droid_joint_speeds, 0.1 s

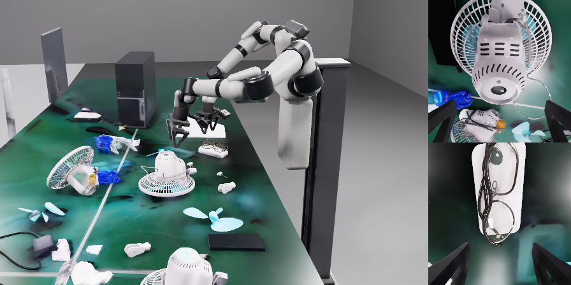R joints -78 79 -99 -106 -27 -23 -46, 297 -314 109, 1 1 -100, 66 75 1, 60. L joints -68 42 -66 -104 -36 -26 -73, 457 61 197, 24 3 -97, -15 99 -1, 88. Camera 477 1802 824, -9 -93 -34, -100 10 0

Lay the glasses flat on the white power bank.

[0.01, 0.00, 0.00, 0.00, -0.01, 0.00, 0.01, 0.33, 0.00, -0.01, 0.00, 0.01, -0.02, -0.01, 0.00, 0.00]
